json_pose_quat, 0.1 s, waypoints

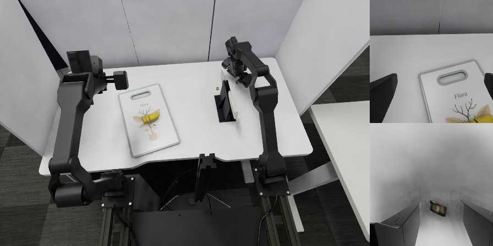R 526 -290 30, 17 -29 -94, -85 -52 1, 38. L 358 293 279, 77 -1 -63, -1 -100 0, 85. Camera -163 26 840, 48 -2 -88, -7 -100 -2
{"right": {"position": [0.526, -0.290, 0.030], "rotation": [0.085, 0.860, -0.482, 0.147], "gripper": 0.038}, "left": {"position": [0.358, 0.293, 0.279], "rotation": [0.002, 0.904, -0.006, 0.428], "gripper": 0.085}}

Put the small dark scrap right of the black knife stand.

{"right": {"position": [0.525, -0.287, 0.016], "rotation": [0.086, 0.859, -0.483, 0.150]}, "left": {"position": [0.359, 0.293, 0.279]}}
